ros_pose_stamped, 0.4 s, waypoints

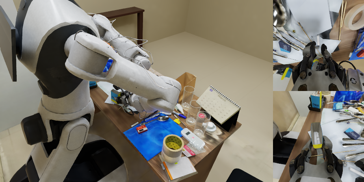R 241 37 57, -16 91 -38, 99 17 0, 28. L 378 -30 44, 1 0 -100, -30 -95 0, 16. Camera -190 -734 784, 48 63 -61, 80 -60 0
right_pose: {position: {x: 0.2413, y: 0.0375, z: 0.0565}, orientation: {x: -0.534, y: -0.635, z: -0.359, w: 0.428}}
right_gripper: {position: 0.0275}
left_pose: {position: {x: 0.3777, y: -0.0303, z: 0.0442}, orientation: {x: -0.988, y: 0.151, z: -0.004, w: 0.001}}
left_gripper: {position: 0.0159}

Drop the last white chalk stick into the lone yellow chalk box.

right_pose: {position: {x: 0.2416, y: 0.0378, z: 0.0565}, orientation: {x: -0.535, y: -0.635, z: -0.359, w: 0.427}}
right_gripper: {position: 0.0242}
left_pose: {position: {x: 0.3815, y: -0.0324, z: 0.0195}, orientation: {x: -0.989, y: 0.148, z: 0.001, w: 0.005}}
left_gripper: {position: 0.0144}
